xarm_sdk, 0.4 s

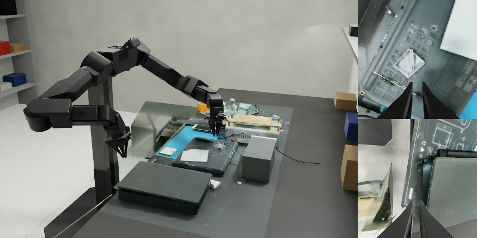R 213 -362 117, 28 2 -96, 96 6 29, 9. L 524 43 102, 14 -32 -94, -87 -49 4, 13. Camera 939 -1669 826, -32 88 -34, 94 34 0
right.set_servo_cartesian([212.6, -361.7, 117.5, 163.4, -0.1, 93.7])
right.set_gripper_position(73)
left.set_servo_cartesian([523.7, 43.0, 102.5, 177.5, -20.2, -59.9])
left.set_gripper_position(114)

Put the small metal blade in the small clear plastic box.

right.set_servo_cartesian([212.6, -361.7, 117.4, 163.4, -0.1, 93.7])
left.set_servo_cartesian([509.7, 72.9, 137.8, 179.7, -20.6, -61.1])
left.set_gripper_position(117)
